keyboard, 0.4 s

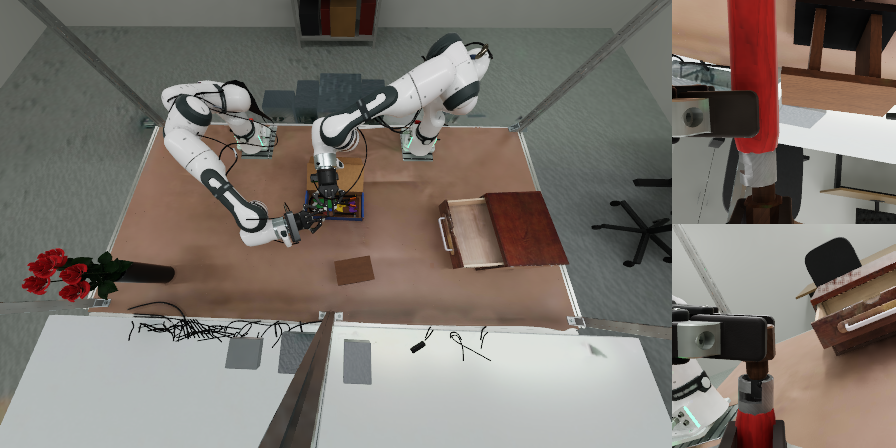R -54 803 310, 94 8 33, 26 46 -85, 22. L -32 749 293, 9 46 -88, 97 14 18, 20. Camera 1063, -1 95 31, 100 1 0

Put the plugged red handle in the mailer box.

R> w1 x22 L> a1 f4 w1 x20
